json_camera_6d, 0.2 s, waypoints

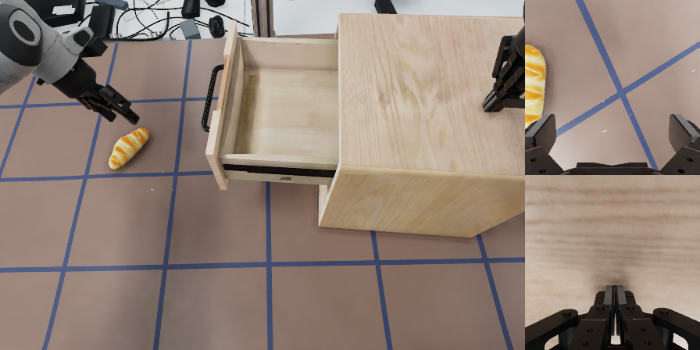R 362 -114 520, 5 42 91, 0 91 -42, 1. L -314 -127 756, 43 50 75, 81 16 -57, 85. Camera 791, -5 -42 -91
{"right": {"position": [0.362, -0.114, 0.520], "rotation": [0.999, -0.024, -0.045, 0.003, 0.909, -0.416], "gripper": 0.001}, "left": {"position": [-0.314, -0.127, 0.756], "rotation": [0.404, -0.852, 0.333, 0.808, 0.162, -0.566], "gripper": 0.085}}

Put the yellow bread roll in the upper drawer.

{"right": {"position": [0.363, -0.110, 0.528], "rotation": [0.999, -0.022, -0.038, 0.004, 0.909, -0.416], "gripper": 0.000}, "left": {"position": [-0.340, -0.125, 0.793], "rotation": [0.469, -0.829, 0.305, 0.834, 0.303, -0.461], "gripper": 0.085}}
